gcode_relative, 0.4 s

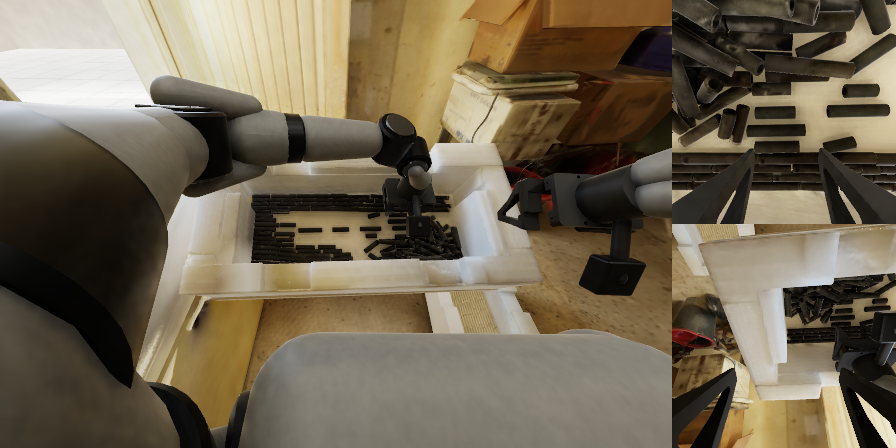R 325 -249 136, 56 3 -83, 1 100 5, 89. L 483 -94 -3, 28 4 -96, -4 100 3, 56. Base. Camera 62 61 386, 70 0 -72, 1 -100 0

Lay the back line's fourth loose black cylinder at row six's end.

T2 G91 G1 X4.5 Y-10.2 Z0.8 A-0.3 B-0.9 C0.2 S57.0
